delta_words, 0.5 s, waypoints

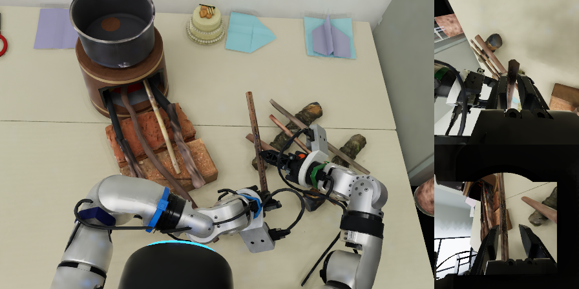R 164 727 343, -68 49 54, 64 75 12, 36. L 151 737 257, 52 74 43, -80 60 -6, 14. Camera 847, 7 89 45, 100 -7 0

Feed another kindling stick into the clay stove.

R right 42 up 3 near 12 tipaway 8 ccw 14 tipright 18 open 12 L left 124 down 10 away 7 tipnear 6 ccw 20 tipleft 7 close 14
